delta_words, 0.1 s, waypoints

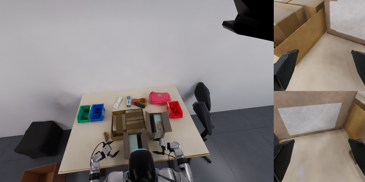R 114 941 313, -93 34 13, 13 -3 99, 82. L -192 944 311, 68 35 64, 64 16 -76, 82. Camera 1015, -2 71 70, 100 2 0

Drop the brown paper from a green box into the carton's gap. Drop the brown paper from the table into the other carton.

R right 5 up 11 away 2 tipnear 1 cw 5 L left 9 up 4 near 3 tipnear 2 ccw 4 tipright 2
